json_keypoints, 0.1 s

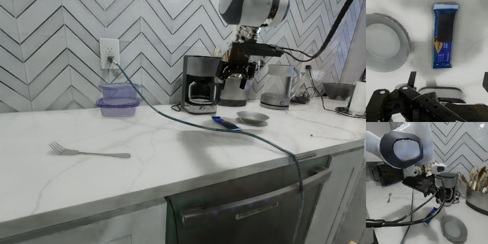R 585 -231 141, 20 -5 -98, 15 99 -2, 88. Camera 50 328 251, 79 -52 -31, -53 -84 6
{"arm": {"points": [561.4, -224.5, 258.3, 577.0, -283.9, 142.0, 593.7, -177.6, 139.8]}}

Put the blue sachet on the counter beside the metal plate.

{"arm": {"points": [555.5, -222.8, 259.9, 571.5, -279.3, 142.1, 585.7, -172.2, 142.3]}}
